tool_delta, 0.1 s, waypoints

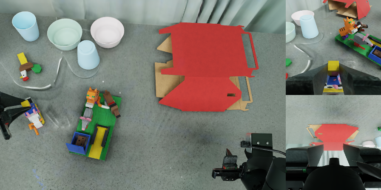R 289 641 133, -1 71 71, -100 1 -1, 45. L -277 743 283, 74 50 44, 52 -1 -86, 20. Camera 853, 8 91 40, 100 -8 0

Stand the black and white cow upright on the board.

R493510507498500502480 L501499500500500500508
